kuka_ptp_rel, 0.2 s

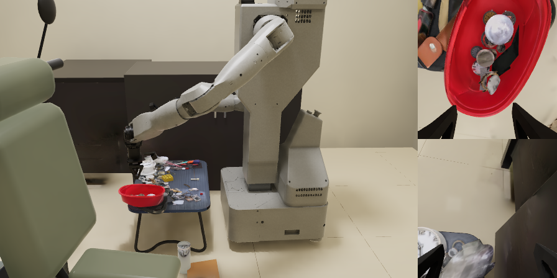R joints 7 -10 -1 96 1 -39 0, 588 -309 243, 77 -11 -63, 0 -98 18, 89. L joints 55 32 -88 -60 -46 -40 51, 629 191 159, -1 -1 -100, -17 99 0, 55. Torso joints -536. Base. Head 0 75. Camera 398 1864 943, -6 -94 -34, -100 7 0

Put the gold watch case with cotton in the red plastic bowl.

END
